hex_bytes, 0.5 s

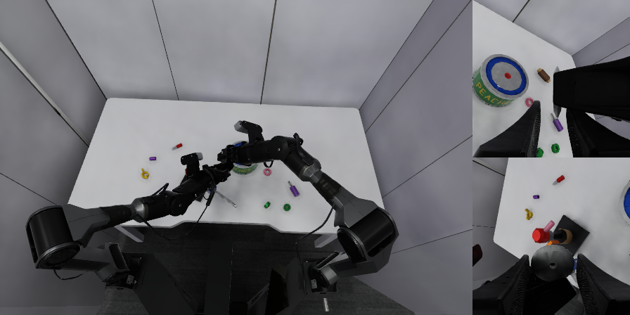R -12 689 391, -66 71 26, 76 61 23, 43. L -14 709 374, 63 37 68, 67 -71 -22, 23. Camera 936, 2 87 49, 100 -2 0

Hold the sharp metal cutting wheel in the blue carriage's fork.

800800800800800800FFF7E58097F57DC7FA814FFF
